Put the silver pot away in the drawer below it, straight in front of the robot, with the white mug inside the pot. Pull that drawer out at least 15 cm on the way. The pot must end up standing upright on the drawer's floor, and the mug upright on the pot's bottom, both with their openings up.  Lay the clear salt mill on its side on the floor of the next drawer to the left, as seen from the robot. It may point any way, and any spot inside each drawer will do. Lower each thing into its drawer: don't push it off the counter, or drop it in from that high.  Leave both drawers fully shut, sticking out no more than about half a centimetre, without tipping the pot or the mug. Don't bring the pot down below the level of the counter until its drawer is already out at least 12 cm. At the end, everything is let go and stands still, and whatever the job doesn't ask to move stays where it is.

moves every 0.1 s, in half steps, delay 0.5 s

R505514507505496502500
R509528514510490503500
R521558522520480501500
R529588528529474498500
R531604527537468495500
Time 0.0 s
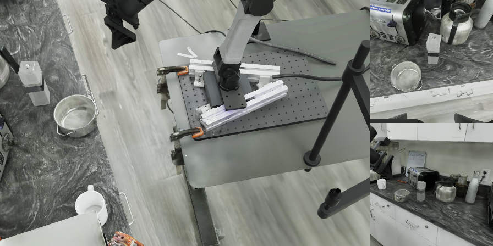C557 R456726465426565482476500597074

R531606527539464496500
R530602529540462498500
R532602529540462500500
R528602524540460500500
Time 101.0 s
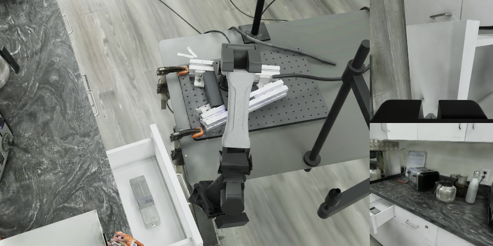C557 R510805385453586482420449468000

R492514501
R496508500
hold
hold
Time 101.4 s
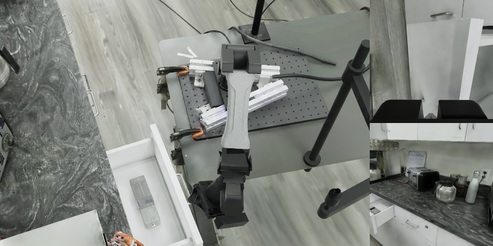C557 R510805385453586483420450468000

hold
hold
hold
hold
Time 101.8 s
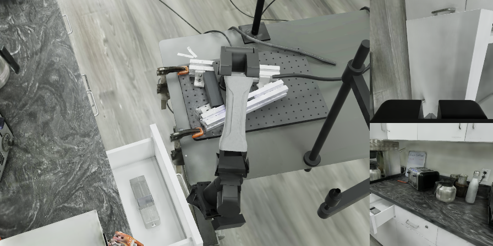C557 R509807386453587484419450468000

R490502495
R482502492498498501500
R457502488497500510500
R440502488497500520500
R413504483495502532500
R393502488496502540500
R398500501502504540500
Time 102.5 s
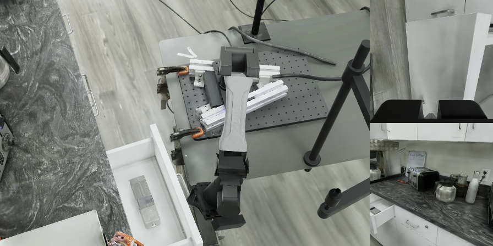C557 R508807384453587482419450469000

R401494504504504539500
R407492502504504541500
R412490498504504539500
R405490497502504540500
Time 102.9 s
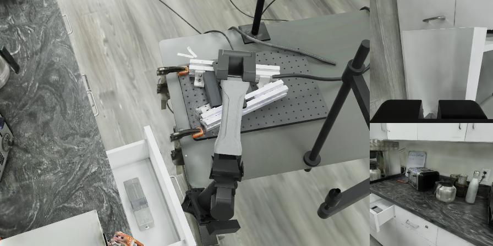C557 R501809378447581475423442472000

R404490495502504540500
R414490498503506537500
R424490502507506530500
R436490504508506523500
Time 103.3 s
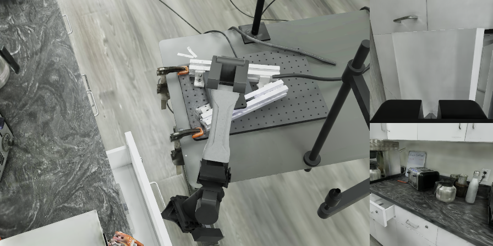C557 R487809373434569471434428477000

R448490509509506518500
R452492509509506512500
R454494508507506508500
R458496507506506504500
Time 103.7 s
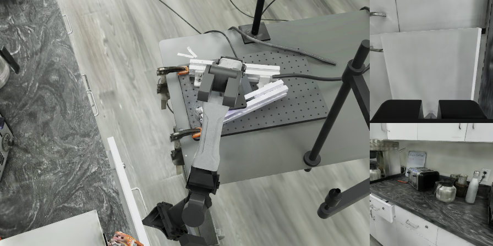C557 R474810368424556467447417482000

R460494508506506504500
R463494509503506503500
R463492509503506503500
R465492509504506505500
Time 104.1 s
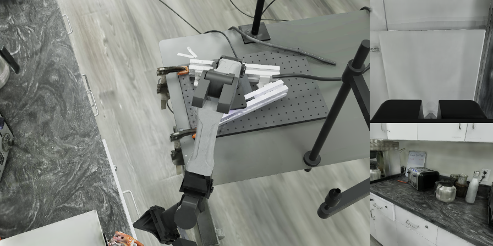C557 R470810367422553467451415480000

R466490511504506505500
R470490511504506505500
R472490510501506504500
R472490510501506504500
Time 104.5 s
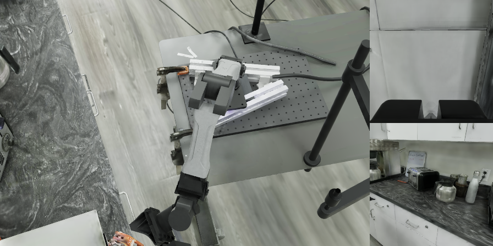C557 R467810366422553467451415480000

R470490511501506504500
R472490510501506504500
R472490510501506504500
R472490510501506504500
